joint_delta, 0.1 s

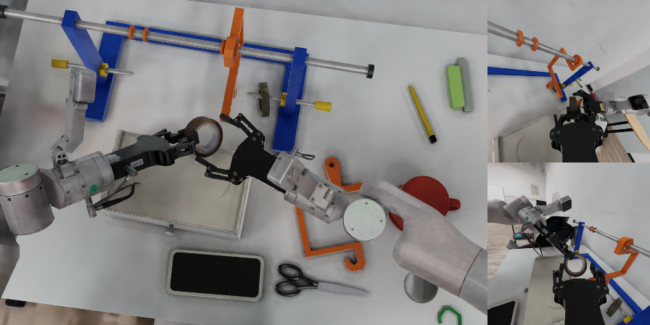R joints 50 39 -90 -98 44 -16 -1, 403 92 165, 39 92 -7, 91 -37 17, 69. L joints 12 42 -5 -121 -89 50 1, 399 138 178, 56 -74 -38, -37 -63 69, 18. Camera 129 14 1100, 25 3 -97, 13 -99 0

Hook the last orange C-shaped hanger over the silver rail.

R495544496469498487510497 L495504511499527483527482
